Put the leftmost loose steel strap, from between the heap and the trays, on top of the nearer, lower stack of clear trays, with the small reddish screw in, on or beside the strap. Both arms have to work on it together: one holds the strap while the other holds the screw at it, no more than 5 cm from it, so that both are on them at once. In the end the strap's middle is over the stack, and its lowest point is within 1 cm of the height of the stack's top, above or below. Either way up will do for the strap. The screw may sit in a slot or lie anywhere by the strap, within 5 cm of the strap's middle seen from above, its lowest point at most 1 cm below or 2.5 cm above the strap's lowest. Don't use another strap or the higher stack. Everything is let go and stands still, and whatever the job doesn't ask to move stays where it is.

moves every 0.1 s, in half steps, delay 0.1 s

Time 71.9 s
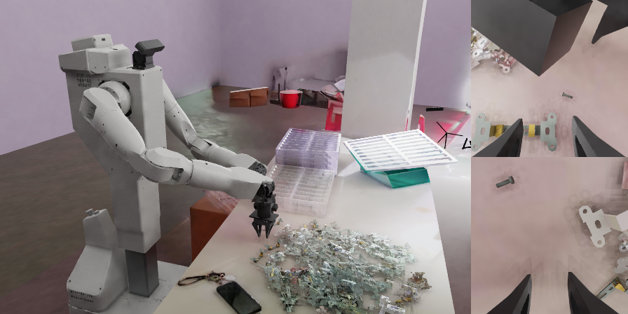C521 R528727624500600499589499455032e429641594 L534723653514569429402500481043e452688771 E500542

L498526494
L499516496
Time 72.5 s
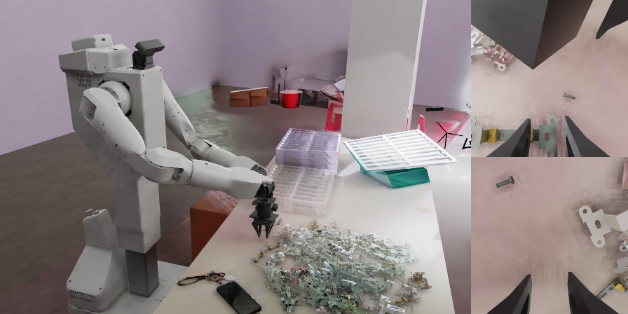C521 R528727624500600499589499455032e429641594 L534726652514569429402500481022e452688769 E500542

L500502500500500500494
L500502500500500500494
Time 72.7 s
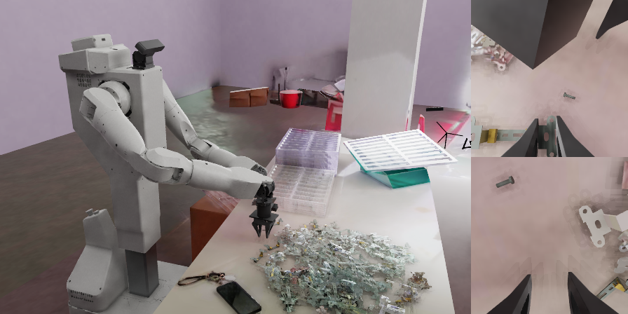C521 R528727624500600499589499455032e429641594 L534726652514569429402500481016e452688769 E500542

L500502500500500500494
L501482502
L501460502
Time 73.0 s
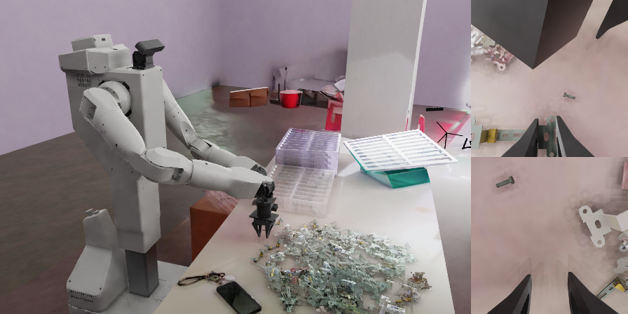C521 R528727624500600499589499455032e429641594 L534726652514569429402500481016e452688769 E500542

L501440515498504501490
L508432531498506501490
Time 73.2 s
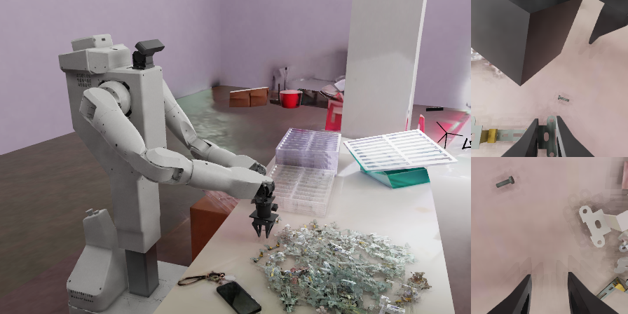C521 R528727624500600499589499455032e429641594 L533722652512569429402499482016e452687770 E500542

L518434540501506497490
L522446552501508497490
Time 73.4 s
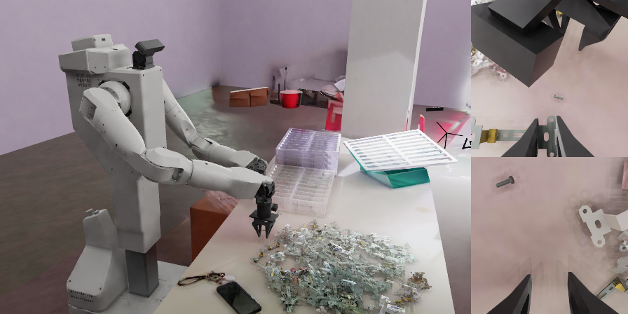C521 R528727624500600499589499455032e429641594 L533715655510569428401499485015e454686773 E500542

L516452560499510498490
L516462564502510499490
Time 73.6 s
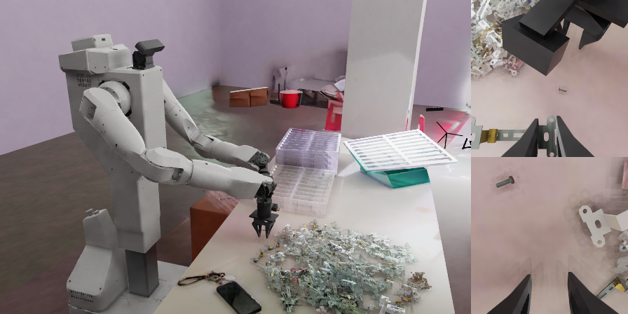C521 R528727624500600499589499455032e429641594 L534710659508569428401499488015e457684778 E500542

L518472572502510499490
Re496512501 L521476573499510498490
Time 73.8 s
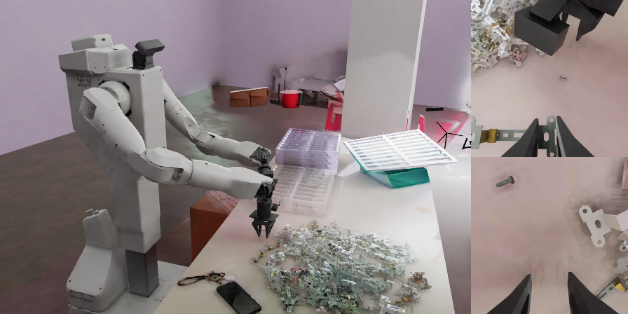C521 R528727624500600499589499455032e429641594 L535707666505570428400499492015e459681783 E500542

Re496512501 L518482572499510498490
R496504512501494502500 L518490576501510497490
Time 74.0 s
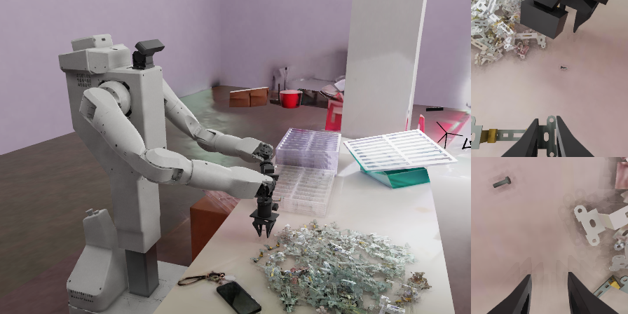C521 R529726624501600499589498454032e429642594 L537705672502569428400499496015e460679788 E500542

R496500520501488502500 L518492576501510497490
R501490523500488500500 L517492575500510500490
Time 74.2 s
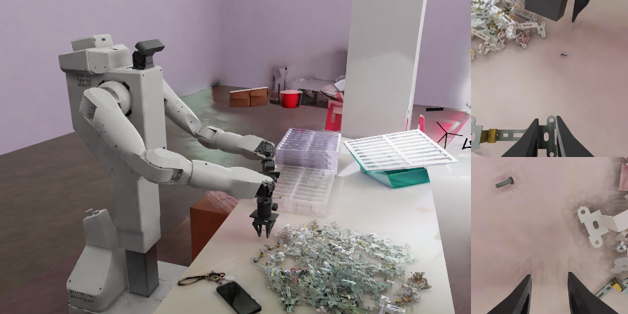C521 R528727625500600499590500456032e429642594 L538704679499569428400500500015e461677793 E500542

R505488534499482498500 L518494576500510500490
R508488542499478498500 L518498576500510500490
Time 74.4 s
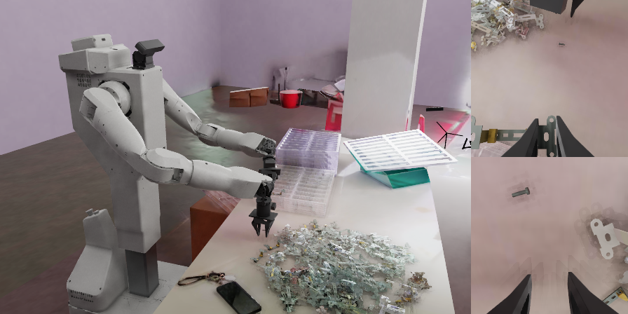C521 R528727627500600500592500461032e430642595 L539703686496569428400500505015e461674798 E500542

R505492545500478500500 L520502576502508499490
R505498545500478500500 L518504572
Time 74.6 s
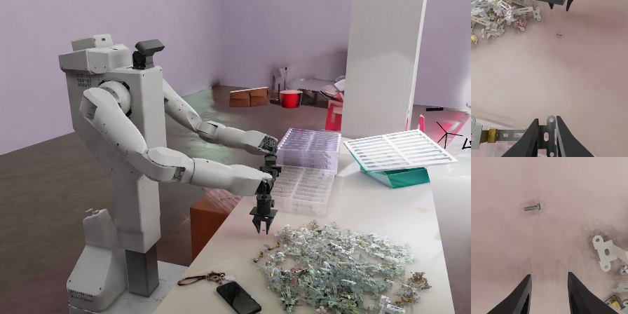C521 R528726631500600500595500468032e431641595 L540703693493569428400500509015e461672802 E500542

R505500539499480498500e508516516 L516502564500502500490
R505500532499484498500e505518515 L511504556
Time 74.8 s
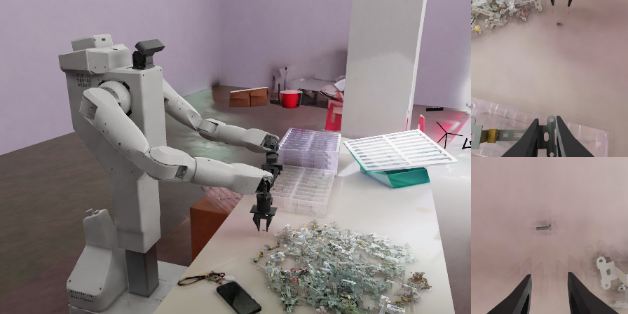C521 R529726635500600499597500475032e432641597 L542702699493569428401500510015e461670806 E500542

R501504529502488499500 L507510546503502501490
R497508522501490502500 L503508535
